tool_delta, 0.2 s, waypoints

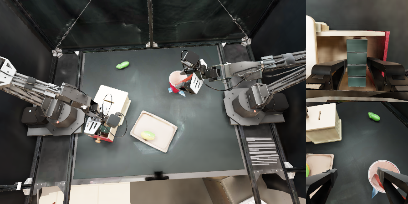R 102 704 380, -68 70 23, 40 8 91, 67. L -269 860 200, 5 96 -26, -22 -24 -94, 36. Camera 926, -2 93 37, 100 2 0

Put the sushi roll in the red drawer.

R500500500500500500500 L499499502501500502486
